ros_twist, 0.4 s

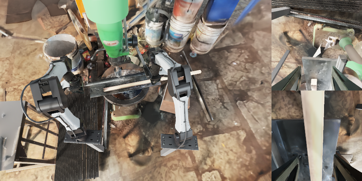R 399 -122 28, -3 4 -100, -96 -27 1, 55. L 278 334 70, 3 -17 -98, 96 28 -2, 50. Camera -172 -37 901, 48 3 -88, 6 -100 0

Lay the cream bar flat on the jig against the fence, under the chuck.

right_twist: {linear: {x: 0.039, y: -0.126, z: 0.045}, angular: {x: -0.22, y: -0.09, z: 0.01}}
right_gripper: {position: 0.055}
left_twist: {linear: {x: 0.000, y: 0.000, z: 0.000}, angular: {x: 0.00, y: 0.00, z: 0.00}}
left_gripper: {position: 0.050}
